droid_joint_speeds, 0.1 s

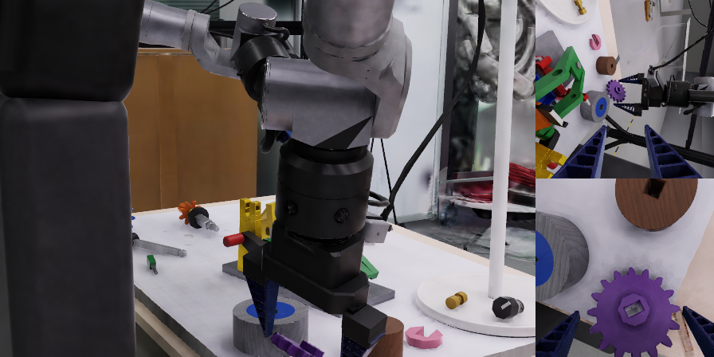R joints -13 -73 66 -116 -38 35 -49, 139 -255 37, 12 27 -95, 33 -92 -22, 102. L joints -31 43 -34 -80 115 69 96, 307 36 216, -12 -90 -42, -11 -41 91, 39. Camera -261 -909 385, 47 86 -21, 88 -48 0

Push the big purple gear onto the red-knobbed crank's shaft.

[-0.02, 0.06, 0.02, 0.07, -0.01, 0.00, -0.02, 0.01, 0.00, 0.00, 0.00, 0.00, 0.00, 0.00, 0.00, 0.61]
